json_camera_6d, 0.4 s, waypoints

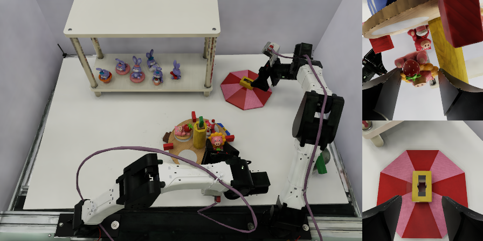R 304 -170 1095, -72 -15 68, 56 -70 44, 61. L 114 80 891, -18 -39 90, -96 -14 -25, 56. Camera 942, -1 -53 -85
{"right": {"position": [0.304, -0.170, 1.095], "rotation": [-0.412, -0.696, -0.588, 0.563, -0.702, 0.436], "gripper": 0.061}, "left": {"position": [0.114, 0.080, 0.891], "rotation": [-0.218, 0.911, 0.349, -0.960, -0.135, -0.246], "gripper": 0.056}}

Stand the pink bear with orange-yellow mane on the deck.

{"right": {"position": [0.304, -0.170, 1.094], "rotation": [-0.413, -0.700, -0.582, 0.566, -0.698, 0.438], "gripper": 0.060}, "left": {"position": [0.112, 0.082, 0.893], "rotation": [-0.244, 0.900, 0.362, -0.952, -0.151, -0.267], "gripper": 0.053}}
